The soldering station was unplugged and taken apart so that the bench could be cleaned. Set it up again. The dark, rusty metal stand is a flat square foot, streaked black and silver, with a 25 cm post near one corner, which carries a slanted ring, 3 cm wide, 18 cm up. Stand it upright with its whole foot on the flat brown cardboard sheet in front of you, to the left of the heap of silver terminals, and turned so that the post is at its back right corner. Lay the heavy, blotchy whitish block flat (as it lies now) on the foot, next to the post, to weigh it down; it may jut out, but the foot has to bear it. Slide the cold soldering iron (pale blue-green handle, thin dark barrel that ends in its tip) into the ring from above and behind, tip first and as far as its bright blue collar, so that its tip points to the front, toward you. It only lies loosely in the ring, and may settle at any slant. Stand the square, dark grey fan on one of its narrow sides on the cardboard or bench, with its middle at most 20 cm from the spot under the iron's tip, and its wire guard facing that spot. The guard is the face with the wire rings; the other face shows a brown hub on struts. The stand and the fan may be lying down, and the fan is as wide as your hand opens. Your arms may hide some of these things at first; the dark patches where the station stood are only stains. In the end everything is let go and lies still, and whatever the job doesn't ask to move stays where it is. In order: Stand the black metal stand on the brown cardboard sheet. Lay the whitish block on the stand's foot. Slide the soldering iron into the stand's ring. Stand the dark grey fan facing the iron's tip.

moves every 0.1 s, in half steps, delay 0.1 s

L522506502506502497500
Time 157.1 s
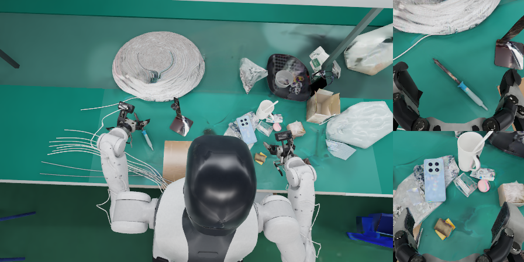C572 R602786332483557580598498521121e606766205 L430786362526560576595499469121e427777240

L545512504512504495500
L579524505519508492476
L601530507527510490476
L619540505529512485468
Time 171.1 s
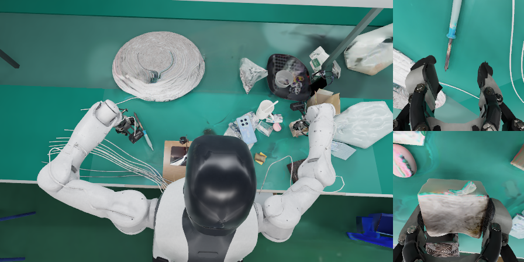C572 R648820357499600504597500522089e624742282 L421798344519598505426518435058e384715270

R499494506
R499494506
R500496504
hold
hold
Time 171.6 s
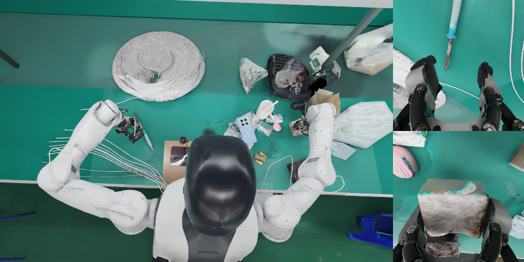C572 R648819358499600504598500522089e624741281 L421798344519598505426518435058e384715270

hold
R487482485502498500490
R473466470500496500490
R457452450500488498490
R440446439500484498490
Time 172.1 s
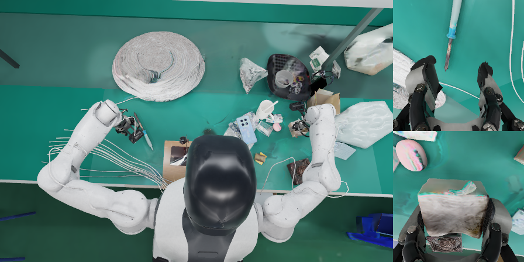C572 R644814354499600505597500524089e629740275 L421798344519598505426518435058e384715270

R422450433500476498490
R412460432498472498490e539454438
R398476433498468498490e528458455
R394486437500464498490
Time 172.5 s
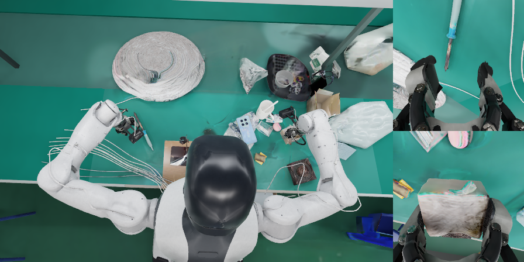C572 R627805342498600504592500540089e637735262 L421798344519598505426518435058e384715270

R384496442500460500490
R382506442498460498490
R380508442498462498490
R378506443498460500490
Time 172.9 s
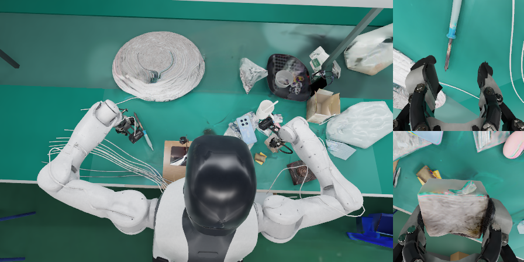C572 R604804330499600504578499563089e639733258 L421798344519598505426518435058e384715270

R376506443498460500490
R376506443498460500490
R374506443498460500490e478514548
R377504445498460500490e474498567
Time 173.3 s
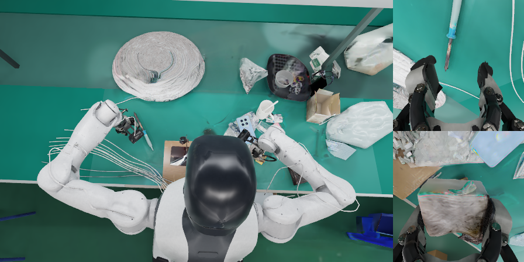C572 R582805321498600503560499580089e637737262 L421798344519598505426518435057e384715270

R379500451500460500490
R379500451502460498490
R377504451500460498490
R378506455500460498490
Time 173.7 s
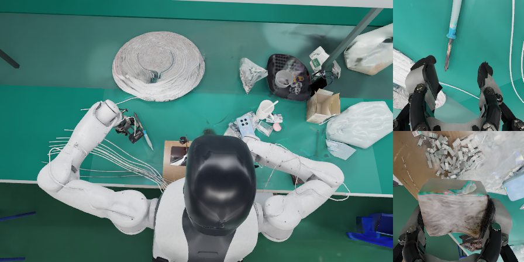C572 R554806308498600501534500594089e627738279 L421798344519598505426518435057e384715270

R378508465502462500490
R381512468502464500490
R383514474502466498490e385500579
R384514478502468498490e377496567
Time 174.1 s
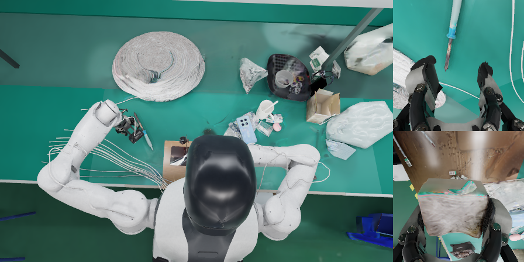C572 R530808301499600501508499600089e609739296 L421798344519598505426518435057e384715270

R384516486502470498490
R384520488502472498490
R384522488502472500490
R384522488502472500490e375488517
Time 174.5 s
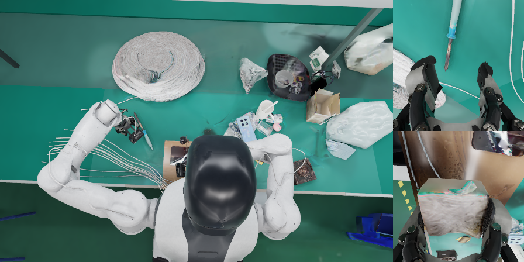C572 R509811299500600503490497599089e587740306 L421798344519598505426518435057e384715270

R385522490502474498490e374478511
R388520500506474497490
R405520520504482500490
R423520537500488500490
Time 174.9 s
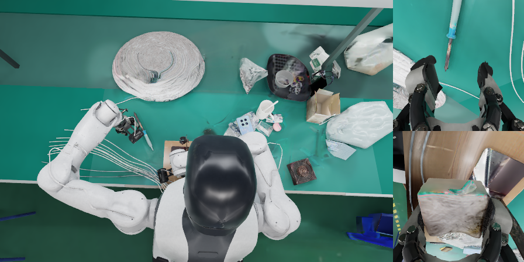C572 R484816298500600505468495595089e561737307 L421798344519598505426518435057e384715270

R449522557e443476493
R463520563e455474494
R485528562
R496540545
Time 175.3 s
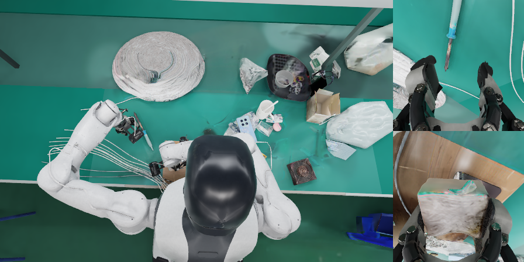C572 R474819307499600504464496593089e550735306 L421798344519598505426518435057e384715270

R499538516
R498528502
R495518494
R497514494
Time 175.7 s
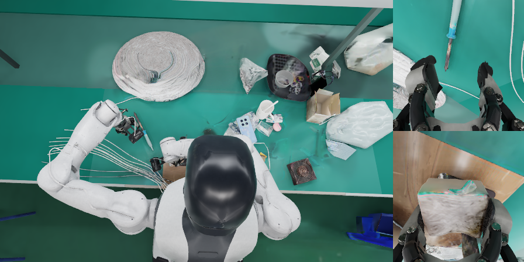C572 R474826314500600505465495594089e548737304 L421798344519598505426518435057e384715270

R497508494
R497504494
R495502494
R496502496
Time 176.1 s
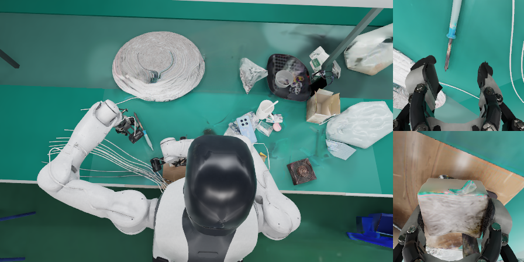C572 R474828314500600505465496594089e548738304 L421798344519598505426518435057e384715270

R495502494
R498500496
hold
hold
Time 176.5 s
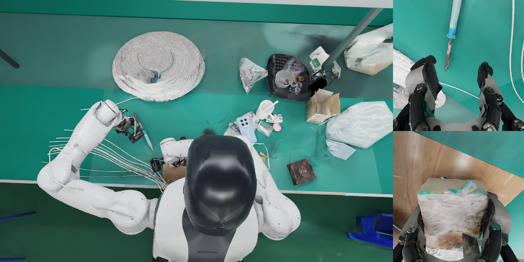C572 R474828314500600505465496594089e548738304 L421798344519598505426518435057e384715270

hold
R498500498500500500522
R500500500500500500522
R500500500500500500519
R504502502502500498505
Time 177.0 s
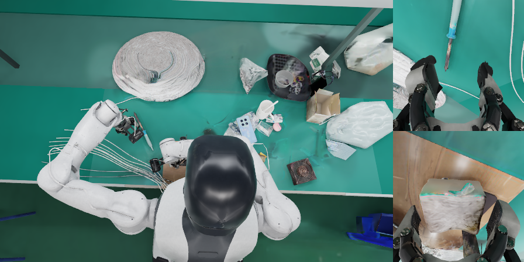C572 R473827313499600504465496593107e548738304 L421798344519598505426518435057e384715270

R504502502
hold
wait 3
R498478496
R497454492
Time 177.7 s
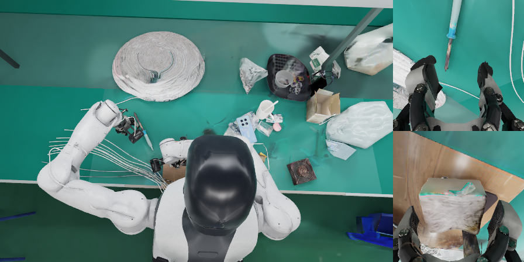C572 R474827313500600505465495593110e548738304 L421798344519598505426518435057e384715270

R500440474
R511438461
R531450437498502502500
R550462425
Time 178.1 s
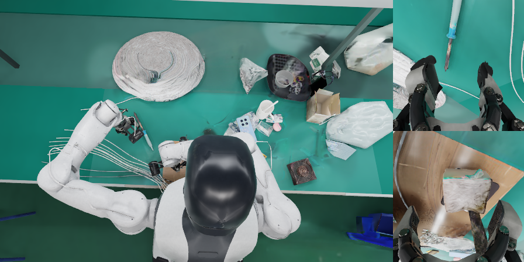C572 R475816306500600505466495594110e552733307 L421798344519598505426518435057e384715270

R585472442496512500500e571460526
R609474466496522500500e593450526
R628478497498528498500
R630482496496530500500
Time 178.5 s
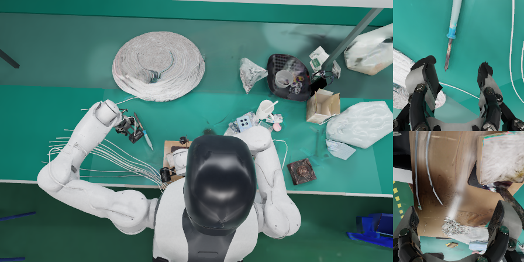C572 R493810296500600503477497597110e567727311 L421798344519598505426518435057e384714270

R631486504496534500500 Le500488504
R631488508496534500500e627458483 Le500486504
R630492519498538498500e624454471 L498498500
R633494528500540496500 L500498500
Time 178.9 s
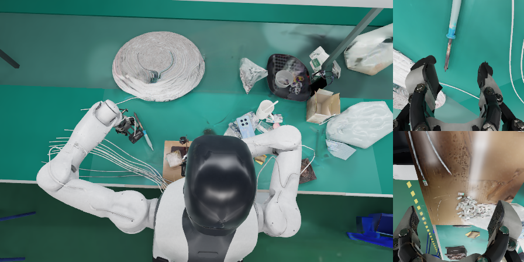C572 R520808297501600500502500600110e593721308 L421798344519598505426518435057e384713271

R629496527500542498500
R629496525500542498500
R629498527500542498500
R629498527498544498500
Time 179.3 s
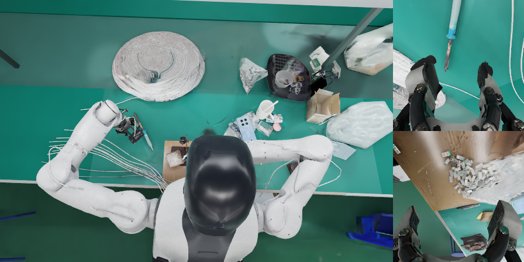C572 R546807303503600499531500595110e617717296 L421798344519598505426517435057e384713271

R629500523498544500500 L512514497503504508500
R630500519498542500500 L521530492505508514500
R631504510498540500500 L538544481505514516500
R633506506498542500500 L540550478508514519500
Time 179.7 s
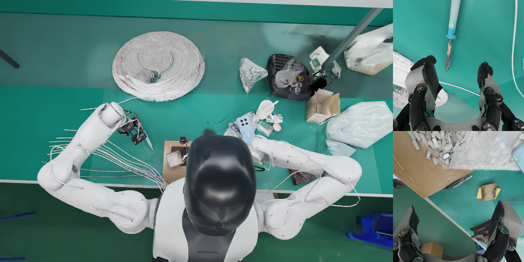C572 R573807307502600497557501582110e635715275 L423801344512599508423515438057e384714272

R632508498496540502500 L542550478508514519500e510498527
R632510494494538503500 L542550478506514520500
R631512484494538503505 L539546483508514521500
R631514478494538505505 L537544483510516521500
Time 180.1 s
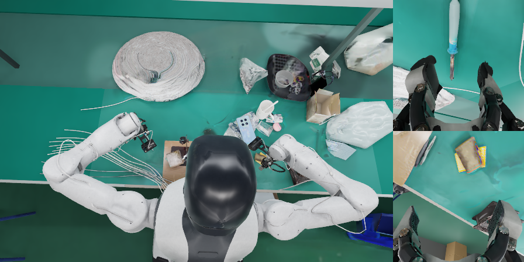C572 R599809306500600493576505565110e643717253 L430812341499599514417507445057e387713277

R628516473493536507506 L531538483506514518500
R628516471493534507500 L527532484503510514500
R630514472494534505505 L513516493503506508500
R630516472494534505500 L505506493
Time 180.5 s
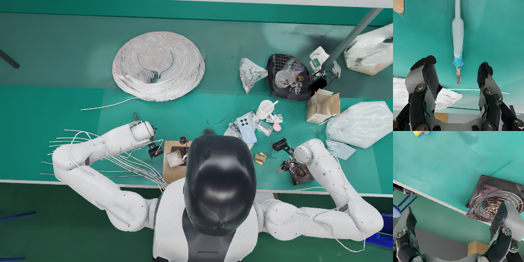C572 R625813301493599488589512545117e644719238 L436818339489597520412500452057e392712285

R610516478494528505500 Le509478513
R593518482496522502500e501488506 Le512474517
R569520488498512500500e501488514 L498496504
R555522489
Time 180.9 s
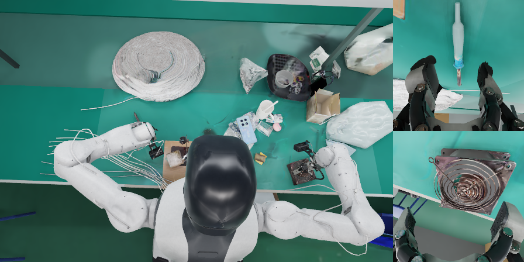C572 R646816297488599488595515529119e644719235 L436819338489597520412500453057e393710288

R528514494
R510504497 Le507482509
Le507482509
L498498504
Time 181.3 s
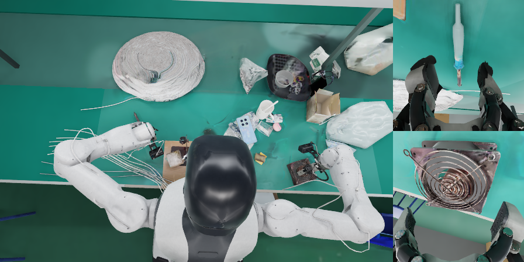C572 R651818296488598487595515528119e644718237 L436819338489597519412499453057e393709288

hold
hold
hold
hold
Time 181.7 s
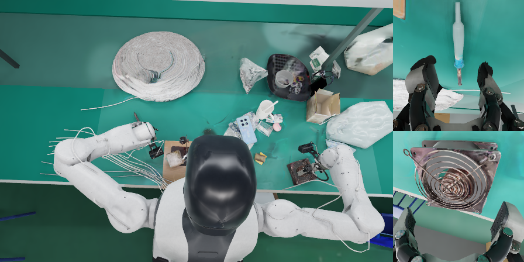C572 R651818296488598487595515528119e644718237 L436819338489597520412499453057e394708289

hold
hold
hold
L496518502
L494536505
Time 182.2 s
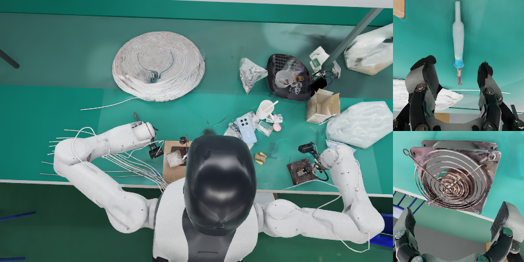C572 R651818296488598487595515528119e644718237 L436819339489597520412500453057e394708289

L492548501
L492548501e524506526
L494542501e525500528
L490532503
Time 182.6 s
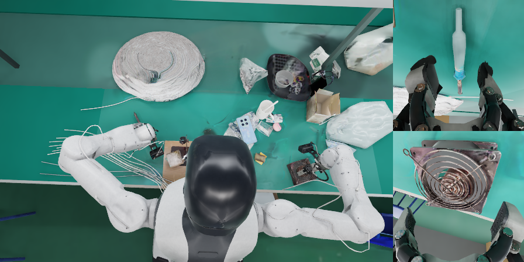C572 R651818296488598487595515528119e644718237 L435828340490597520412500453057e397710293

L494528505
L494530501
L498520498498500500460
L498508496498500500460e509496507
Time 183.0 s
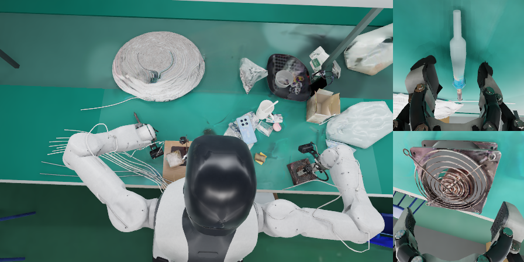C572 R651818296488598487595515528119e644718237 L434833341489597520412500453051e400712296

L500502496500500500460e507494505
L498500500500500502476
L502500498500500500483
L500500500500500500483
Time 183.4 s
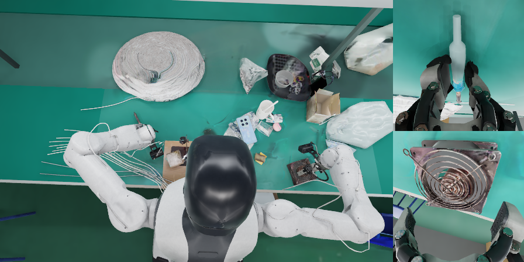C572 R651818296488598487595515528119e644718237 L434834341489597520412499453019e401711297

L500500498500500500483
L500488498
L500476500
L500462502
L500456502
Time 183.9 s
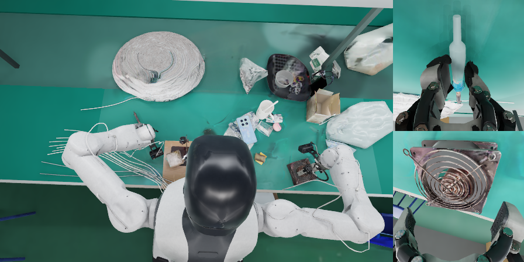C572 R651818296488598487595515528119e644718237 L434831340489597519412499453019e400709296

L500458502e498460496
L500460502e502458500
L498474504
L500490504
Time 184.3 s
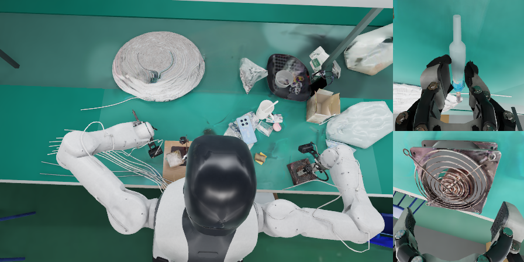C572 R651818296488598487595515528119e644718237 L434823340489597520412499453019e399703295

hold
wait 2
L509486513499488494490
L521474528499476488490
L535452557500462482490
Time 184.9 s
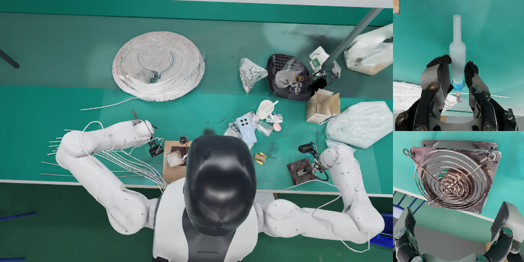C572 R651818296488598487595515528119e644718237 L436821341491598518415501447019e400702295

L544440568500450478490e517482515
L553432574502444474490e520480516
L551428576502440474490
L550428570502440472490
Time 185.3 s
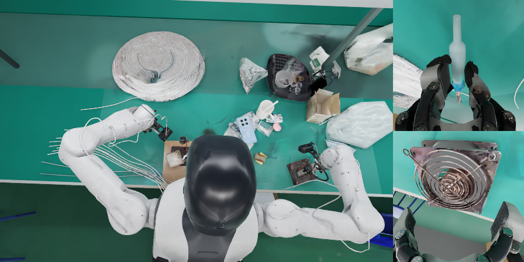C572 R651818296488598487595515528119e644718237 L446809353502599514443512419019e402700297

L552430564502440472490
L551432556500440472490
L551434550500440472490
L548434544500440474490
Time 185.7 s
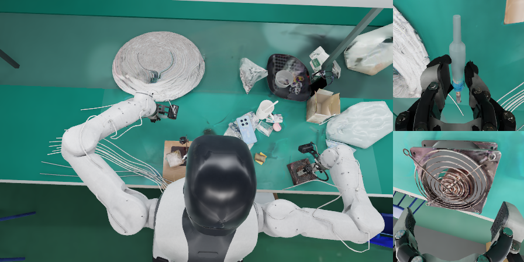C572 R651818296488598487595515528119e644718237 L457796364516597516488518402019e404698298

L550434540500440474490
L551432534500440472490
L551432528500440472490
L550432522500440472490
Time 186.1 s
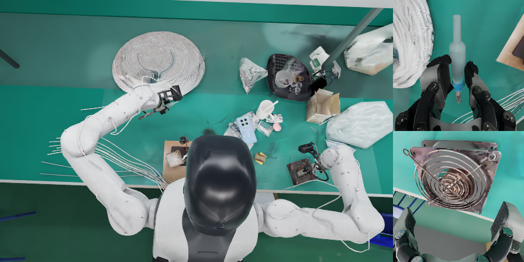C572 R651818296488598487595515528119e644718237 L466784371525594524531515406019e405696298

L550432518500440472490e489510493
L551432512498440472490e491512495
L557434507497440468490
L558428497499442470490
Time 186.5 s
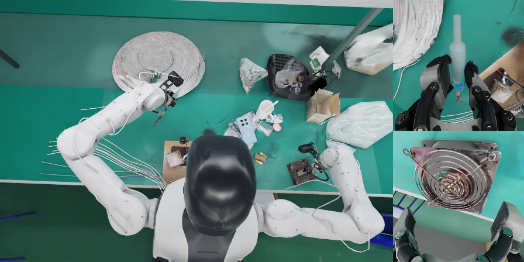C572 R651818296488598487595515528119e644718237 L476770376530588536572503431019e403696297

L561424487498444472490
L557430481498452476490
L553436481500462480490
L532470475501478488490e500516504
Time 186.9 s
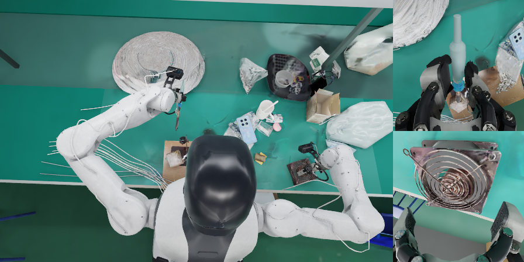C572 R651818296488598487595515528119e644718237 L488754375529582548594484471019e404696298

L517502470501492494490e494520499
L504512480
L501504492
hold
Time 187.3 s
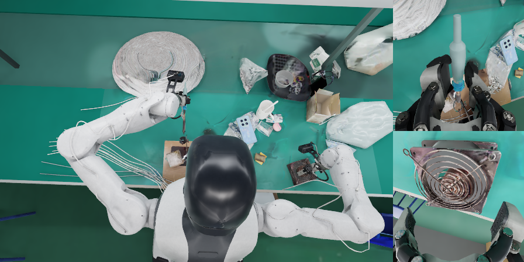C572 R651818296488598487595515528119e644718237 L491753370529581551595480477019e404698298

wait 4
L500508496496500502490
L499516490494502503490
L499520484
L498522478
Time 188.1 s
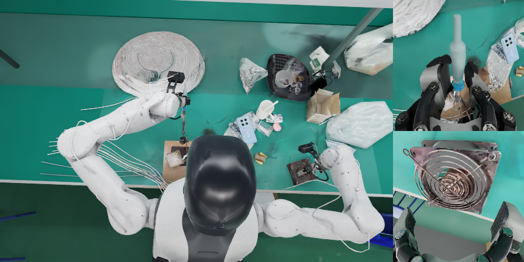C572 R651818296488598487595515528119e644718237 L491754369529582549595480477019e404698298

L498526474
L498526474
L497532468e491500493
L497538462e489502491
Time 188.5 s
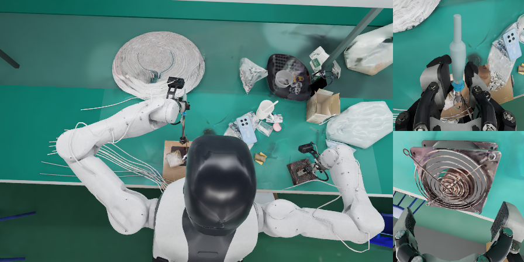C572 R651818296488598487595515528119e644718237 L491759364529582549595480477019e402700297

L496542460492502503490
L497546462488500503490
L497552466484500501490
L499554466480502502490
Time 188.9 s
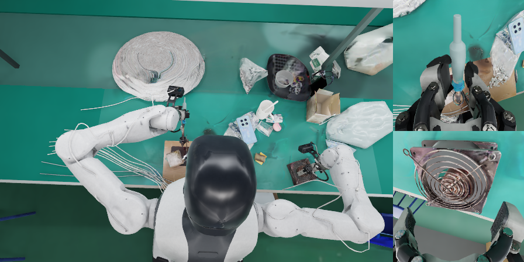C572 R651818296488598487595515528119e644718237 L490768357528585544595479478019e401701296

L498550472478500502490
L500544476478500502490
L498540480476500502490
L498538480474500502490
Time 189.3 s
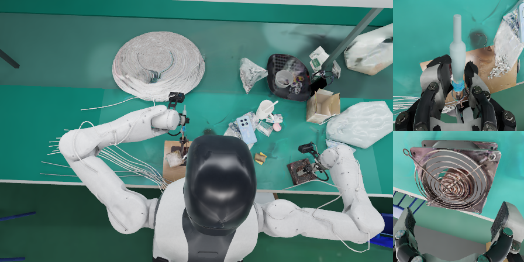C572 R651818296488598487595515528119e644718237 L490777351528591530596477481019e402703297

L499532486478500502490e519488514
L499528488480500502490e519486514
L496512498490500503490
hold
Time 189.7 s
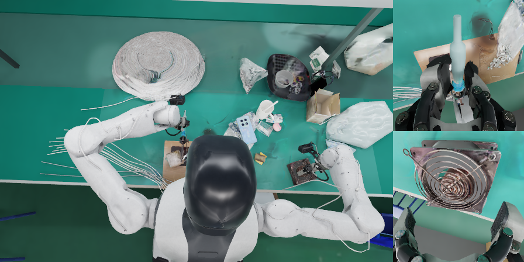C572 R651818296488598487595515528119e644718237 L490783348527595516596476485019e405702300

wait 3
L502500496
L501502494
L499504492
L497504490
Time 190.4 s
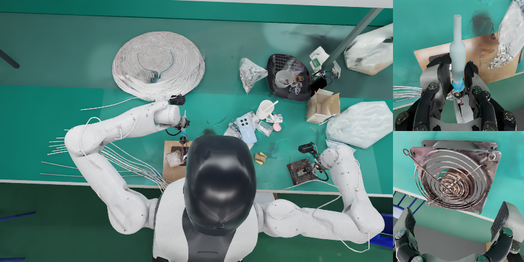C572 R651818296488598487595515528119e644718237 L490783347526595515596476485019e406702300

L497506490
L499506490e500488498
L499506488e500484498
L497506486
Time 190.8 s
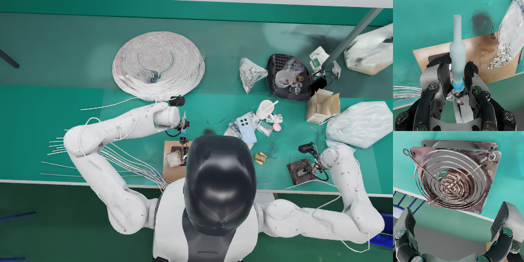C572 R651818296488598487595515528119e644718237 L490784347527595516596476486019e405701300

L500500500500500500490
L500500500
hold
hold
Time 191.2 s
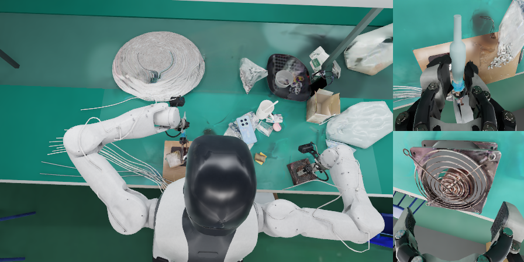C572 R651818296488598487595515528119e644718237 L490784346527595516596476485019e405700300

hold
Re501492506
Re501484508
R498504496e501480512
R497504494e501478514
R496504498e502472518
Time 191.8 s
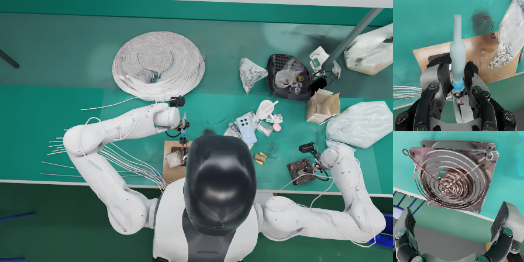C572 R652818296488598487595515528119e644716238 L490784346527595516596476485019e405700300

R496502502e500462524
R496500504e499446538
R498500504e495426557
R498500504e491406577
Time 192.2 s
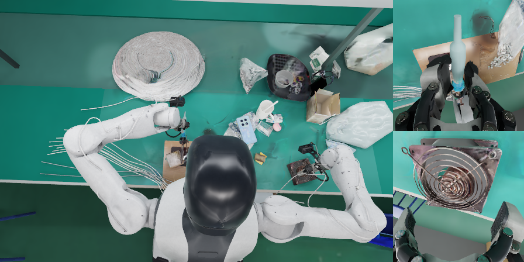C572 R651818296488598487595515527119e644715238 L490784346527595516596476485019e405700300

R496500504e485390598
R496502504e478376618
R495502507e468364639
R493502509e458354662
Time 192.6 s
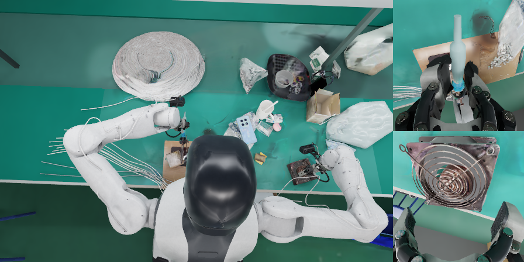C572 R652818295488598487595515526119e644712239 L490784346527595516596476485019e405700300

R489502511e448346685
R485504515500494502500e434344709
R480506520498492502500e422344732
R474508526498490502500e408350753
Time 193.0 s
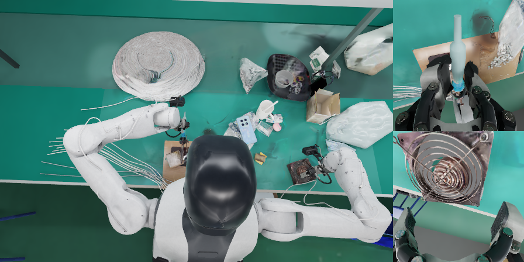C572 R655817293488599488596514523119e644707240 L490784346527595516596476485019e405700300

R467512531498488502500e396362770
R459516538498486504500e399378764
R452520544498484504500e402400754
R442526549497482506500e407422741
